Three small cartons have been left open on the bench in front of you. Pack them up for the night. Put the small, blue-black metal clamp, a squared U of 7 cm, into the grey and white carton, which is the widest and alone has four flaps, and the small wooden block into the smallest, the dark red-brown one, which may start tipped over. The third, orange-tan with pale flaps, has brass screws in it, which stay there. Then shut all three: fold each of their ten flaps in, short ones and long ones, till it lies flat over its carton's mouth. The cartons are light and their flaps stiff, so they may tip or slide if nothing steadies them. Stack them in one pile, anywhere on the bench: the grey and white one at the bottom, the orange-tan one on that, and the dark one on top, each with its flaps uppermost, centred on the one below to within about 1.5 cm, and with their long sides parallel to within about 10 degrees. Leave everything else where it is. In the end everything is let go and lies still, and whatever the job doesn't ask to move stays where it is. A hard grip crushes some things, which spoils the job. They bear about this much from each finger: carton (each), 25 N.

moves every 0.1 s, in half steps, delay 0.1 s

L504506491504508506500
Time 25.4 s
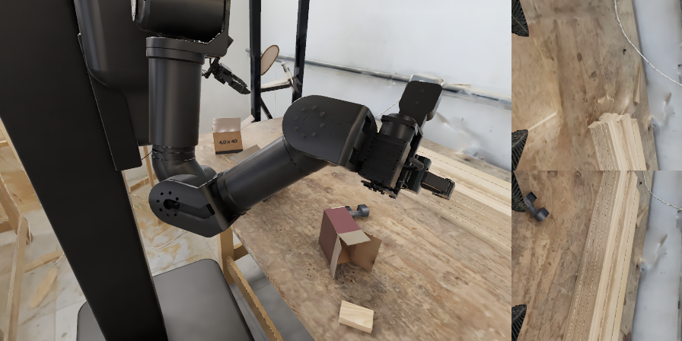C531 R582585376553557563576500435095e474578357 L500589545580559514518499402095e392575491

L509512482507516514500
L514522465511530523500
L520526454515538529500
L522532449517542535500
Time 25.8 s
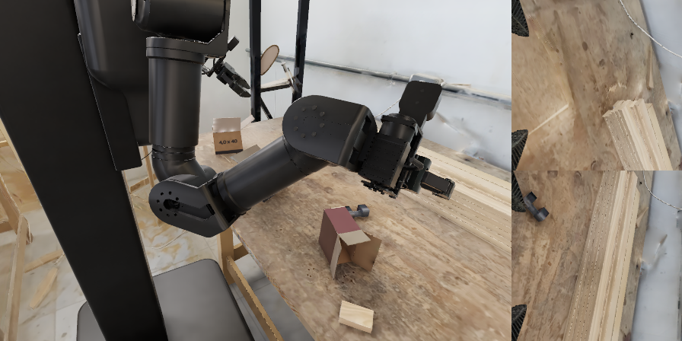C531 R582585376553557563576500435095e474578357 L502593539572569505499508400095e393571505

L525532448519546535500
L526532446517548535500
L526534446517548535500
L526532446515550534500
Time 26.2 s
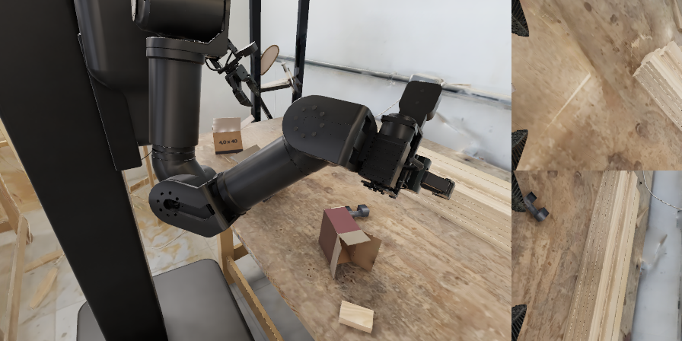C531 R582585376553557563576500435095e474578357 L506600528552585493464514408095e402559530

L527532447513550533500
L530530450512550530500
L531530448510552529500
L533530449508554526500
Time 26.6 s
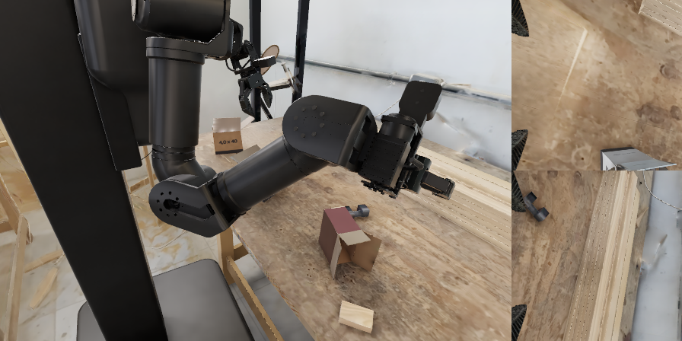C531 R582585376553557563576500435095e474578357 L511608515526595484431507428095e422547544

L535532450507554523500
L533532449504554520500
L532534447501556516500
L529534447498556513500
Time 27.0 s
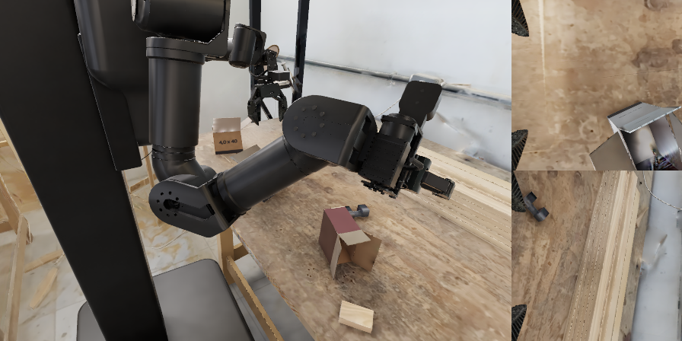C531 R582585376553557563576500435095e474578357 L516614503505598479408496461095e440542545

L527536447494556513500
L527534448489556508500
L527534453488556506500
L524534454485554504500
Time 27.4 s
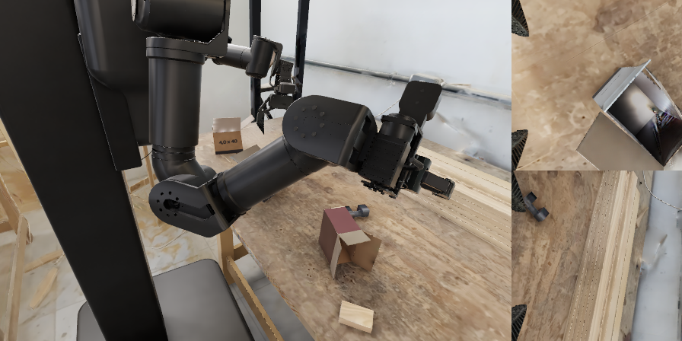C531 R582585376553557563576500435095e474578357 L521621491489596474401489503095e452543540

L525534452481554502500
L523532456478552500500
L522530457478550500500
L522528464479546501500
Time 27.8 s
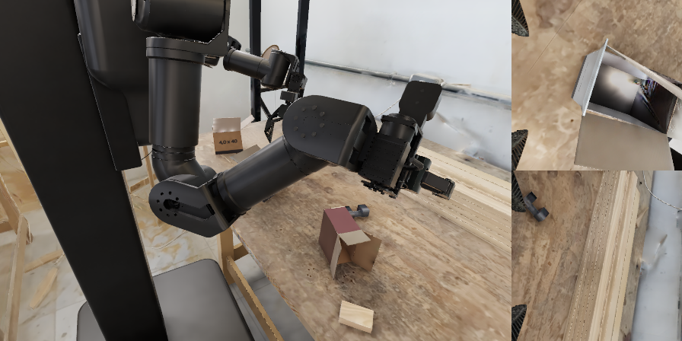C531 R582585376553557563576500435095e474578357 L526627481476591466410493543095e464546531

L522528464480544500500
L517522473485532499500
L513516482488522501500
L507508494496510500500
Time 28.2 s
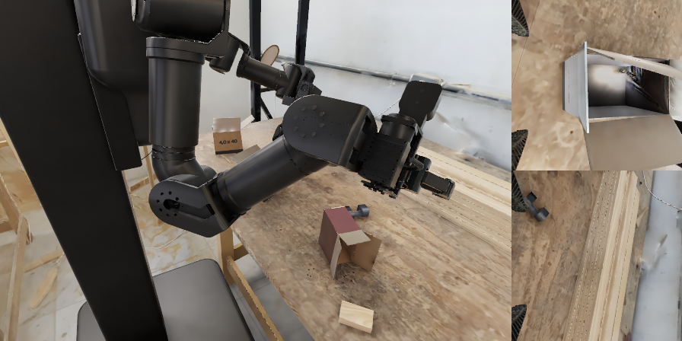C531 R582585376553557563576500435095e474578357 L529631475467587462424500565095e474547519

L504504502
hold
hold
hold
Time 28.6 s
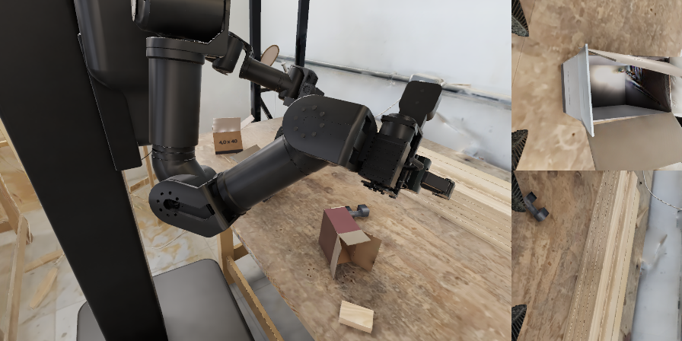C531 R582585376553557563576500435095e474578357 L529632475467587462425500566095e476548516

L487512490499500502500
L475526477496498503500
L462542464494498504500
L453550458495498506500
L454544456496498505500
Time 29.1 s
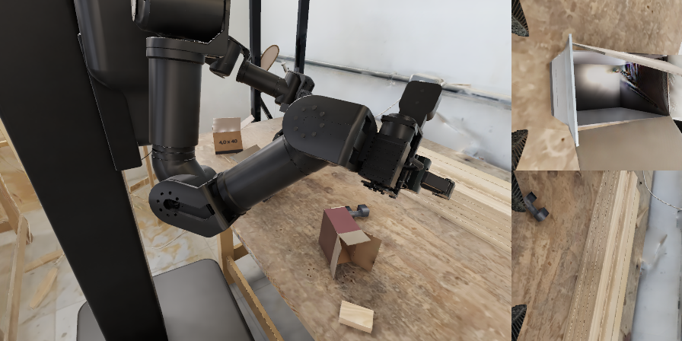C531 R582585376553557563576500435095e474578357 L523638469466585459423500564095e473551516

L460534459
L465522466
L469518468
L483510481
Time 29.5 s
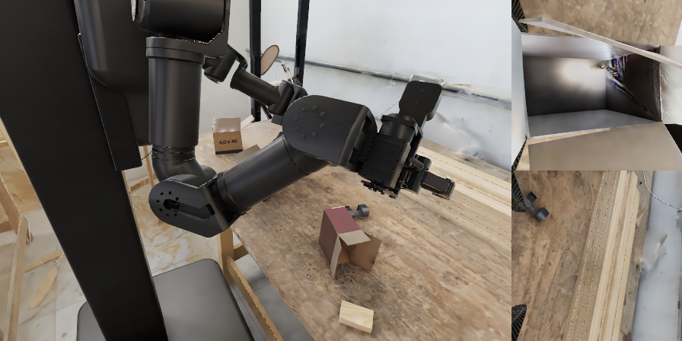C531 R582585376553557563576500435095e474578357 L517644462466584458423501564095e469555516

L492504494e503498499
hold
hold
hold
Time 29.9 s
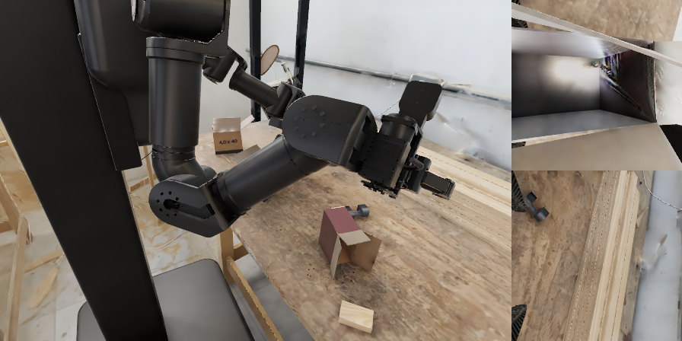C531 R582585376553557563576500435095e474578357 L516644461466584458423501564095e469555517

hold
L500500500499500502494
L501500498499500502494
L501500498500500500494
L498498499500500500488
